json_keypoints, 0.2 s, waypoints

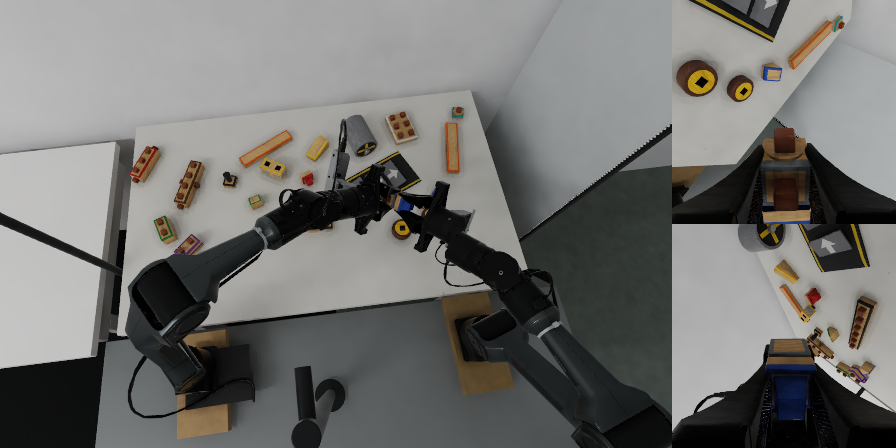R 260 -160 213, 69 60 -40, -65 29 -70, 31. L 283 -139 201, 31 -75 -59, 64 -29 71, 31. Camera -46 -5 908, 37 -2 -93, -9 -100 -2
{"right": {"points": [177.1, -232.8, 260.8, 276.6, -167.7, 230.9, 243.6, -153.1, 195.4]}, "left": {"points": [245.2, -49.2, 271.4, 299.0, -146.3, 219.2, 266.3, -131.6, 182.9]}}

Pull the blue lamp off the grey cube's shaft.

{"right": {"points": [176.1, -237.2, 268.4, 268.6, -169.1, 232.3, 256.2, -162.8, 217.9]}, "left": {"points": [278.3, -26.4, 248.2, 328.3, -111.8, 179.5, 314.7, -106.4, 165.8]}}
